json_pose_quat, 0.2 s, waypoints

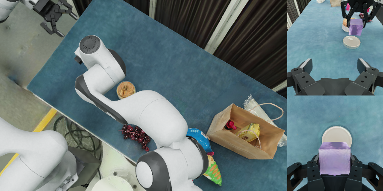R 406 325 90, -1 -1 -100, 100 -8 -1, 48. L 482 552 133, 4 -84 -54, -100 -6 1, 85. Camera 202 -32 1377, 18 13 -98, 59 -81 0
{"right": {"position": [0.406, 0.325, 0.090], "rotation": [0.001, 0.733, 0.680, -0.009], "gripper": 0.048}, "left": {"position": [0.482, 0.552, 0.133], "rotation": [0.333, 0.638, -0.601, 0.348], "gripper": 0.085}}

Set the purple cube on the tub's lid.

{"right": {"position": [0.412, 0.340, 0.084], "rotation": [-0.004, 0.732, 0.681, -0.002], "gripper": 0.018}, "left": {"position": [0.483, 0.552, 0.133], "rotation": [0.333, 0.638, -0.601, 0.349]}}
